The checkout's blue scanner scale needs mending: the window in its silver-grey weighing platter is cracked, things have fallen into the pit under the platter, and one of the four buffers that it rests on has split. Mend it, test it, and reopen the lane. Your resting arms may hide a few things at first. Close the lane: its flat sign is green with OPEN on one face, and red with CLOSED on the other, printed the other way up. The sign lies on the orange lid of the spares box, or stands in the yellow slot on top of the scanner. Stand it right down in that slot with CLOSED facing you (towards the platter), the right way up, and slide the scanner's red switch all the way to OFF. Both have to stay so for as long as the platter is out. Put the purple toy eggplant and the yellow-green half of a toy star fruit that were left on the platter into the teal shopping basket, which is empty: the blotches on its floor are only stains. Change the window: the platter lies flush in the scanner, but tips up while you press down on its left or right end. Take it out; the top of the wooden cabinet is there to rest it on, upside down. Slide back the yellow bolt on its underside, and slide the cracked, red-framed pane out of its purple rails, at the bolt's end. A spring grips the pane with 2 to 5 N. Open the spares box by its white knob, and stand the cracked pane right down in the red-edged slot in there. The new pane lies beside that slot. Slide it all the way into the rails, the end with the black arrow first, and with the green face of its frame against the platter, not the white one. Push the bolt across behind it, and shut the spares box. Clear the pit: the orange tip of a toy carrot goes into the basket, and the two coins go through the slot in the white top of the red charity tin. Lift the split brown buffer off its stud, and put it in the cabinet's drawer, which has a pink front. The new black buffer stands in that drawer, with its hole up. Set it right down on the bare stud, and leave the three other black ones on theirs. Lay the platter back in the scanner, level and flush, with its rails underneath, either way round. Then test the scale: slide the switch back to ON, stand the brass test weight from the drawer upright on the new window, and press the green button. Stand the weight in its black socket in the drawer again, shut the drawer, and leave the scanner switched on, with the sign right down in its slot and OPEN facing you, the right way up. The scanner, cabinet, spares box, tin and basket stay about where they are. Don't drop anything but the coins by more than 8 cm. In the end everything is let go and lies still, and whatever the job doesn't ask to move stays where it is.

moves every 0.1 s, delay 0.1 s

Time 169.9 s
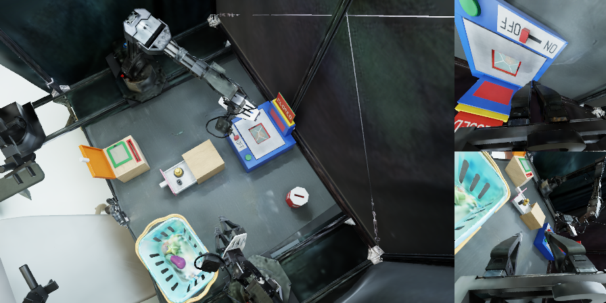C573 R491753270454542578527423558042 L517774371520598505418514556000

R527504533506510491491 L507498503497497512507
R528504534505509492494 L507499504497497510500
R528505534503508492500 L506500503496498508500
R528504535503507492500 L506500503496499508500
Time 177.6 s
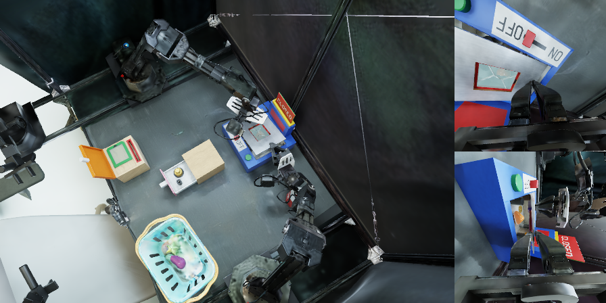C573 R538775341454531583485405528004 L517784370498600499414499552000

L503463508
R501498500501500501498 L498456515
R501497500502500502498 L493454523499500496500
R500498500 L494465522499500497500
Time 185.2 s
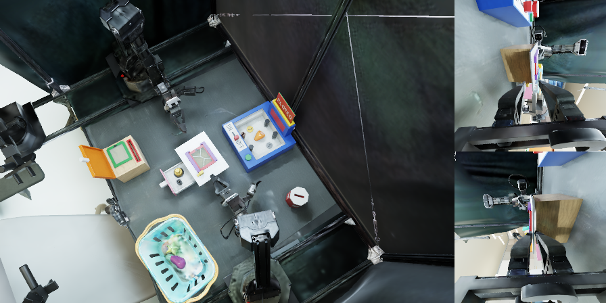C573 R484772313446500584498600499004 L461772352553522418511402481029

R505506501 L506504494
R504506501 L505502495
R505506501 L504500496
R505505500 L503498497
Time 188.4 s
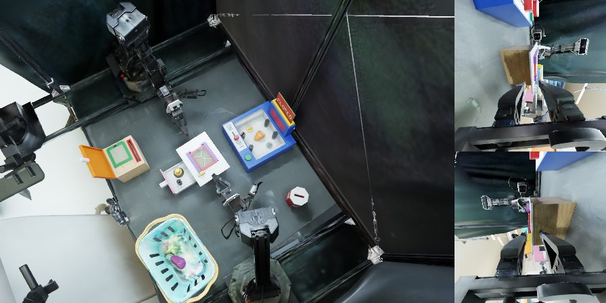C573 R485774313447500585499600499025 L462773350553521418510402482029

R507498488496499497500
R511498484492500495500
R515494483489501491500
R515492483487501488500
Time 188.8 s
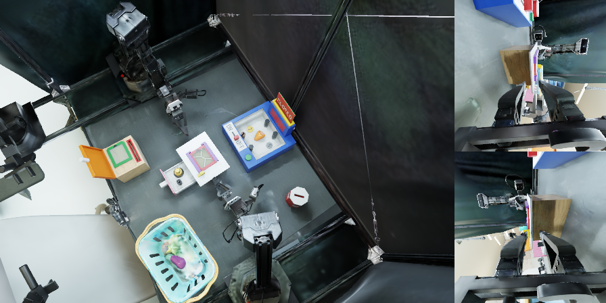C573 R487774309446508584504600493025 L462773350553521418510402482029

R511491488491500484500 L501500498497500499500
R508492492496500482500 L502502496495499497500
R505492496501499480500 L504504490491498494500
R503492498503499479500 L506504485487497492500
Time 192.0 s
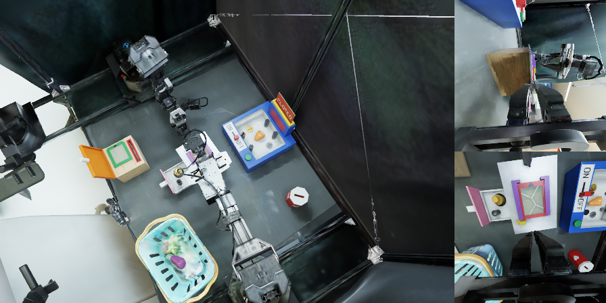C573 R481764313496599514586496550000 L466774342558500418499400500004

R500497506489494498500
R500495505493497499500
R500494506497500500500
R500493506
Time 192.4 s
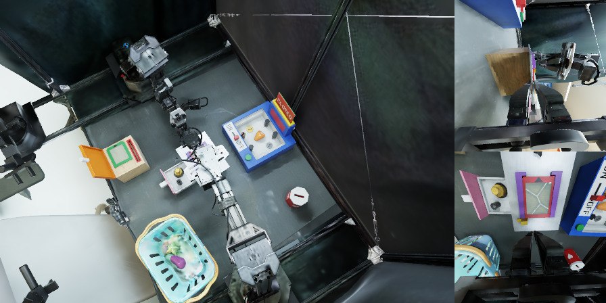C573 R480766313499600502582500557000 L466774342558500418499400500004

R501493506
R501492506
R501492505
R501494504
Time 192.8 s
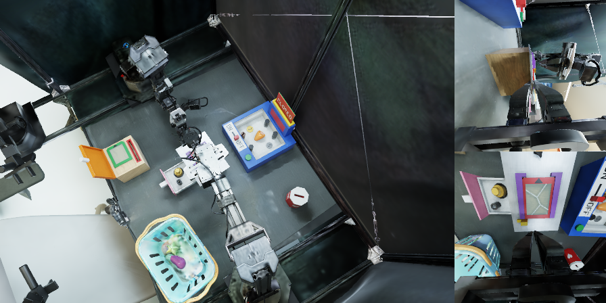C573 R480765313499600502582500557000 L466774342558500418499400500004

R501496503
R500497501
hold
hold
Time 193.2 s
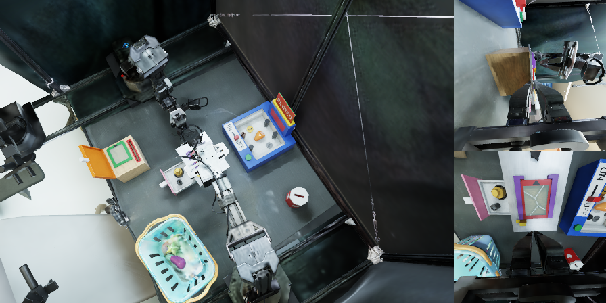C573 R481764314499600502583500556000 L466774342558500418499400500004

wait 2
R499502501
R499507502
R499512503
R499518504
R499520503
R499520501
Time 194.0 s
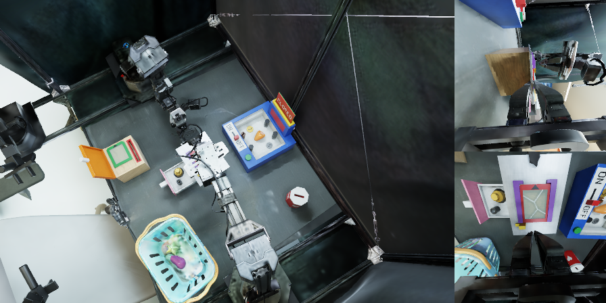C573 R480767317498600504583500556000 L466774342558500418499400500004

R499515497
R498512494
R494510491
R491509489
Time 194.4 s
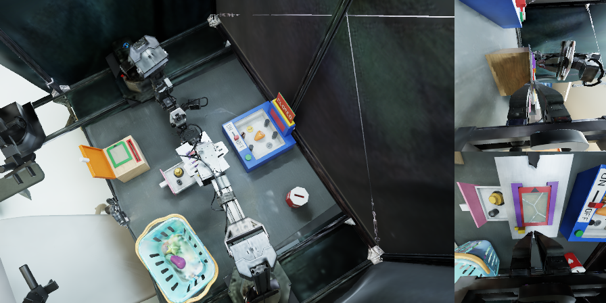C573 R480769317498600504584500555000 L466774342558500418499400500004

R490508489
R491507489
R492507490
R491506489
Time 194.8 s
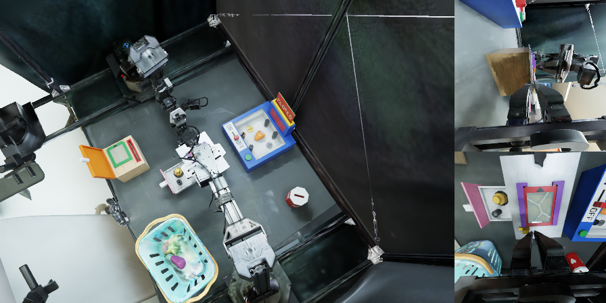C573 R477769315498600504584500555000 L466774342558500418499400500004

R492506490
R492506490
R493505490
R494504491
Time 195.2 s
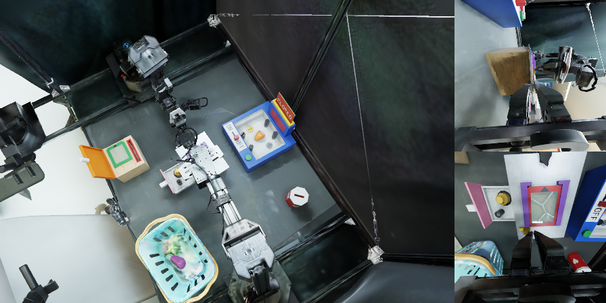C573 R475770314498600503584500554000 L466774342557500418499400500004

R496504492
R497503494
R498504493
R497504494
R497504494
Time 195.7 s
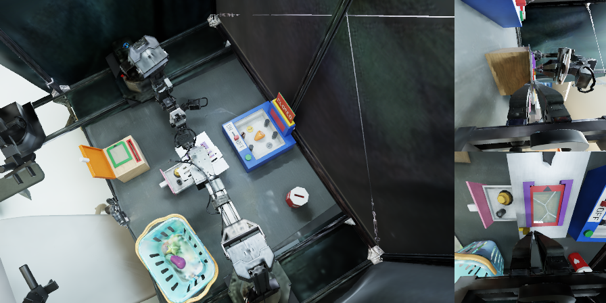C573 R475770313498600503584500555000 L466774342557500418499400500004

R497502495
R499501497
hold
hold
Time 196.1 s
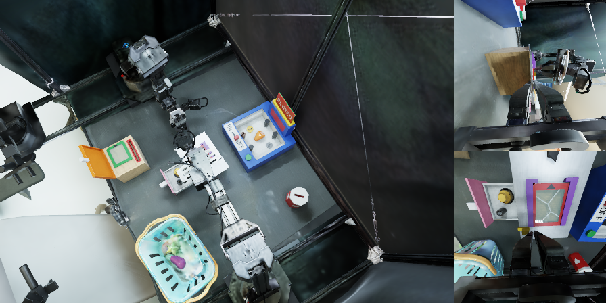C573 R474771312499600502583500555000 L466774342557500418499400500004

hold
R501499500
R503497503
R504491510
R506486516
R501485527
R498490535
R492497541
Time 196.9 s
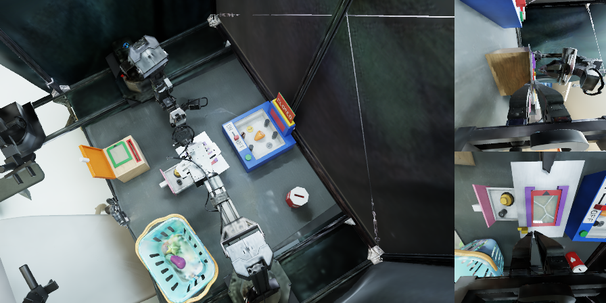C573 R473766318498600503583500556000 L466774342558500418499400500004

R489500543
R492502532
R493503532
R491502537
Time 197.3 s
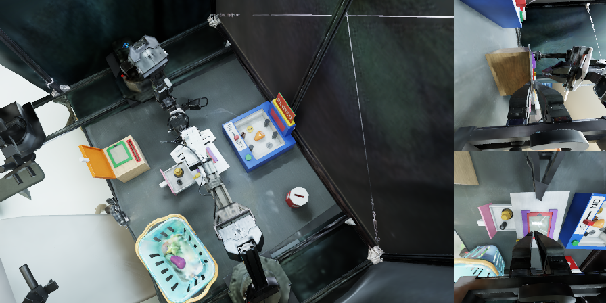C573 R469766327499600502583500556000 L466774342558500418499400500004

R492502534
R496502527
R501504517
R504506511
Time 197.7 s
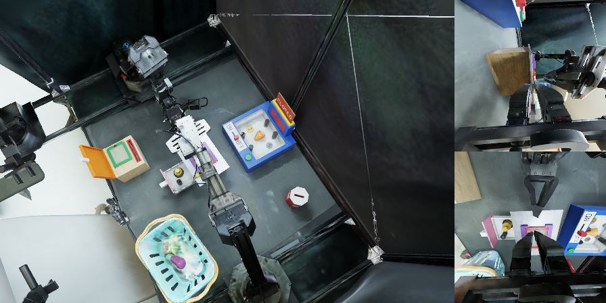C573 R465767336499600502583500556000 L466774342558500418499400500004

R505509508
R505512507
R506517506
R506519505
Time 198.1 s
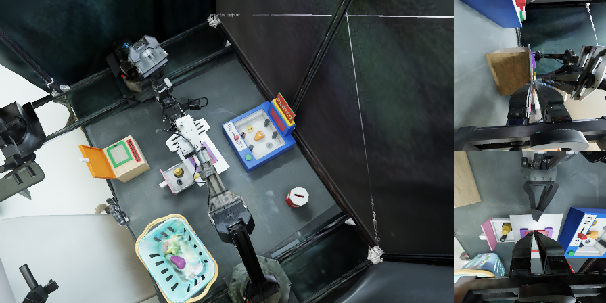C573 R464769337498600503583500556000 L466774342558500418499400500004

R507518504
R507514504
R507510504
R508507505
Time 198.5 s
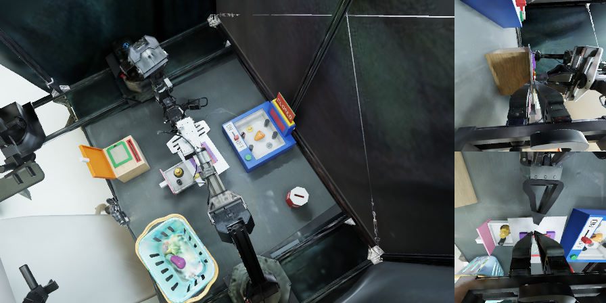C573 R464773337498600503583500556000 L466774342558500418499400500004

R507505504
R507505504
R508505504
R507505502
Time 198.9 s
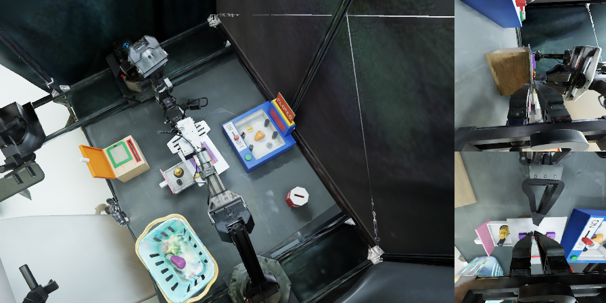C573 R465774337498600503583500556000 L466774342558500418499400500004

R507504499
R505502495
R507501491
R509502488
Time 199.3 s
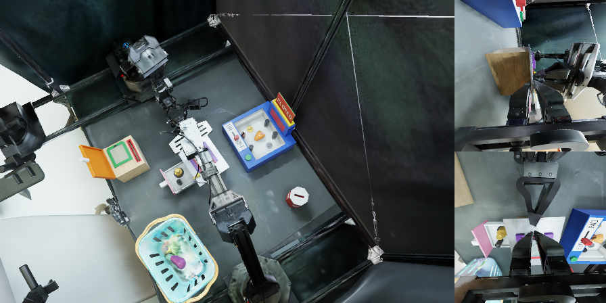C573 R466774337498600504583500556000 L466774342558500418499400500004

R512502486
R513502486
R513502485
R513501485
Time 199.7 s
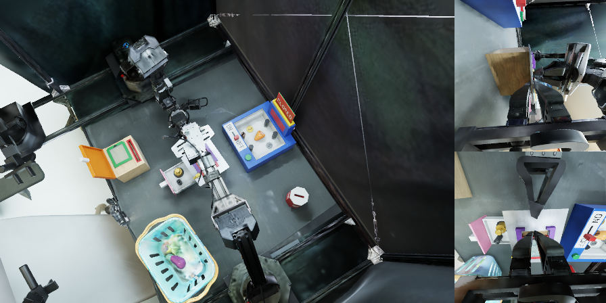C573 R468775333498600503583500556000 L466774342558500418499400500004

R512498486
R513498485
R513499486
R512498486
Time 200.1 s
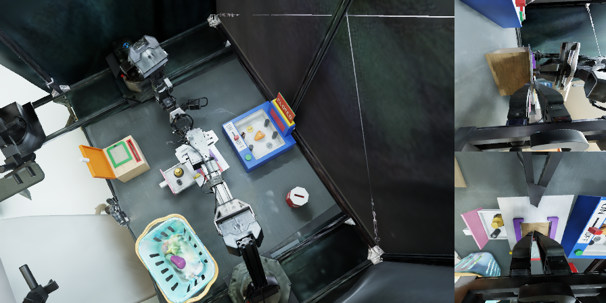C573 R472775328498600503583500556000 L466774342558500418499400500004

R512498486
R511498486
R509498489
R507499492
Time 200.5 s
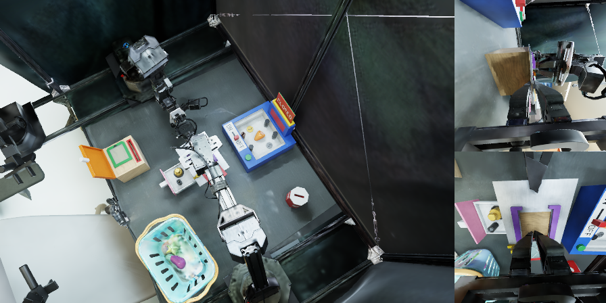C573 R475775324498600503583500556000 L466774342558500418499400500004

R504498496
R504498497
R503498498
R502498498
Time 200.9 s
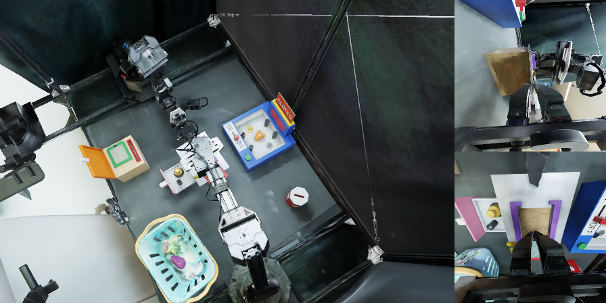C573 R476775323498600503583500556000 L466774342558500418499400500004

R502496500
R501494501
R501487502
R499479504501501501500
R499472504502504506500
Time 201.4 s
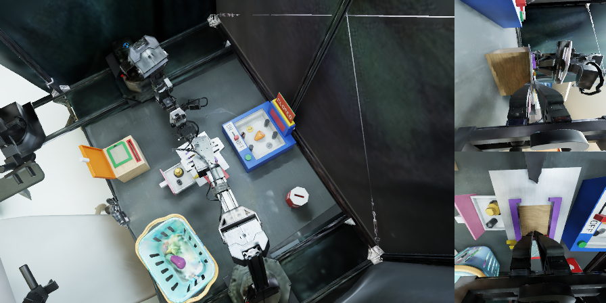C573 R476774322499600500583501555000 L466774342558500418499400500004

R501468502502506510500
R506469500503510515500
R509476496502512517500
R511482493501513518500
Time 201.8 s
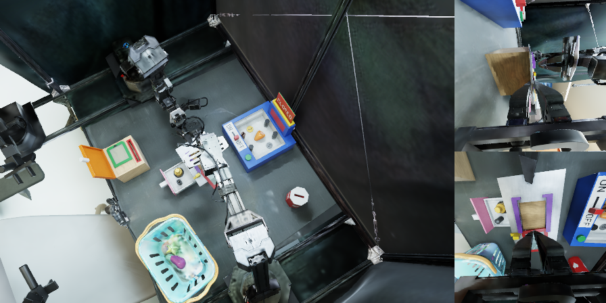C573 R478766322485599502588512547000 L466774342558500418499400500004

R512487491501512519500
R512490490501512519500
R512491490501513519500
R513492490501513519500
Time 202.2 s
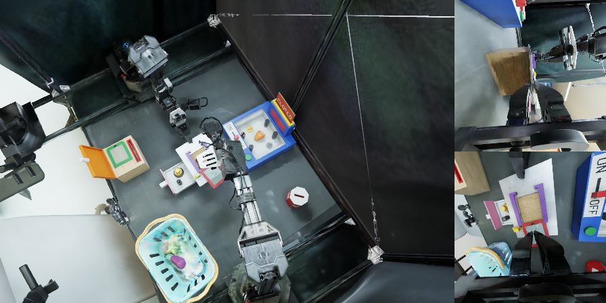C573 R484763318464593506589532533000 L466774342558500418499400500004

R513494489501513519500
R513495490501513519532
R512495490501513519532
R512496490500513519524
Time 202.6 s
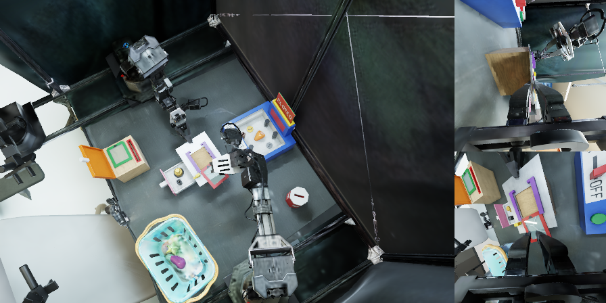C573 R488762315448585512585548522017 L466774342558500418499400500004

R513498490500513519506
R513499490500513519500
R513499490500514519500
R514500491500514519500
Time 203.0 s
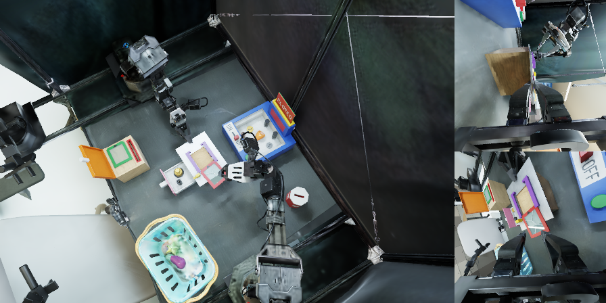C573 R494762311434572522575566510031 L466774342558500418499400500004

R513502491499513519500
R513502491500513520500
R513504490500513520500
R512508491499513520500
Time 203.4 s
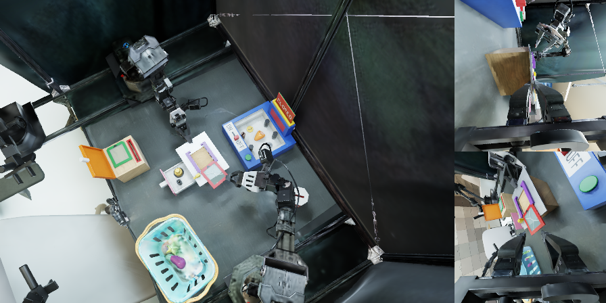C573 R500762307423554535557582499031 L466774342558500418499400500004

R511511493498513520500
R506515495498512520500
R503516497498511518500
R499513499498508514500
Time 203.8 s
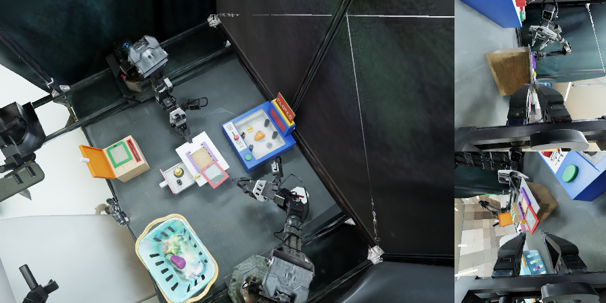C573 R504766305420537547538592492031 L466774342558500418499400500004

R497509501499507512500
R496509502499506511500
R495509502499506510500
R494509501499505510500
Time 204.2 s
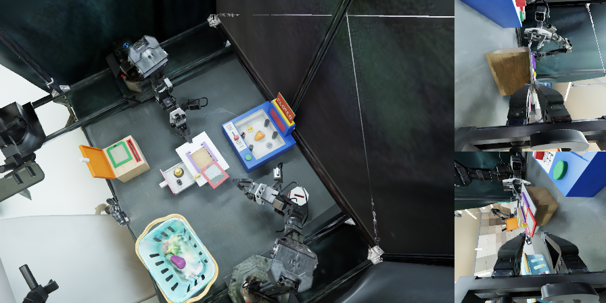C573 R504769306420528553527596489031 L466774342558500418499400500004

R493508501499504509500
R493507501499504508500
R493505500499502506500
R494504498499500504500
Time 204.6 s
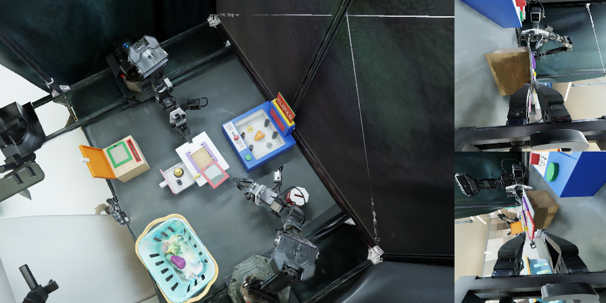C573 R503770308422522558518598488031 L466774342558500418499400500004

R495503497
R496503497
R496503497
R495503497
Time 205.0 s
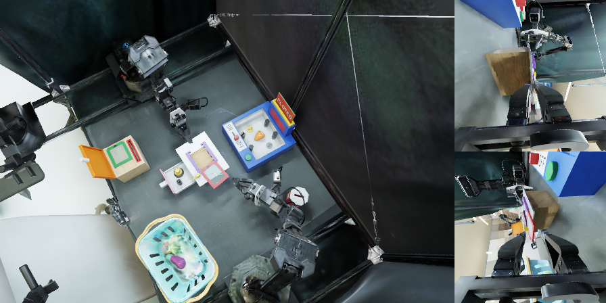C573 R503770307421521558517598488031 L466774342558500418499400500004

R496502498
R497502498
hold
hold
